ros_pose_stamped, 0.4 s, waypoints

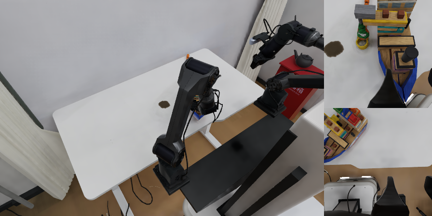R 127 -311 323, 30 -2 -95, -5 -100 1, 49. L 183 -37 148, 51 -44 -74, -66 -75 -1, 56. Camera -257 508 932, 53 -37 -77, -57 -82 0
right_pose: {position: {x: 0.1267, y: -0.3110, z: 0.3233}, orientation: {x: 0.988, y: -0.022, z: 0.154, w: 0.008}}
right_gripper: {position: 0.0491}
left_pose: {position: {x: 0.1826, y: -0.0374, z: 0.1483}, orientation: {x: 0.873, y: -0.332, z: 0.337, w: 0.123}}
left_gripper: {position: 0.0563}

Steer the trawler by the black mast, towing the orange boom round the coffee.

right_pose: {position: {x: 0.1269, y: -0.3111, z: 0.3231}, orientation: {x: 0.988, y: -0.022, z: 0.154, w: 0.008}}
right_gripper: {position: 0.0499}
left_pose: {position: {x: 0.2060, y: -0.0619, z: 0.1222}, orientation: {x: 0.871, y: -0.327, z: 0.344, w: 0.132}}
left_gripper: {position: 0.0566}
